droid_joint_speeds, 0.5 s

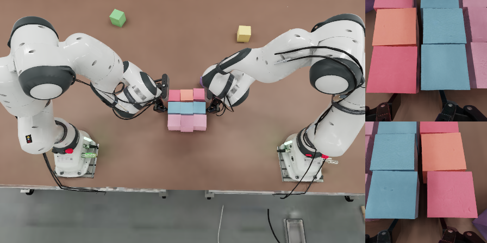R joints 55 16 13 -142 102 174 -124, 212 -102 23, -1 40 -92, 100 1 0, 58. L joints -75 16 5 -143 -105 171 123, 208 106 26, 0 -41 -91, -100 -1 0, 59. Camera -311 4 1156, 35 1 -94, 2 -100 -1

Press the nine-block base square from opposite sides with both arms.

[-0.02, -0.07, 0.00, -0.07, 0.01, -0.02, -0.02, 0.32, 0.03, -0.07, 0.00, -0.07, -0.01, -0.01, 0.04, 0.32]
